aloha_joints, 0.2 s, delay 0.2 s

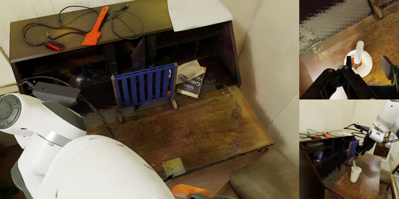R joints 21 -25 0 -152 -31 140 -106, 439 113 227, 36 -20 -91, -51 -86 -1, 51. Camera -4 4 908, 55 -20 -81, -34 -94 0
[0.365, -0.429, 0.005, -2.659, -0.537, 2.447, -1.850, 0.58]

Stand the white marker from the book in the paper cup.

done
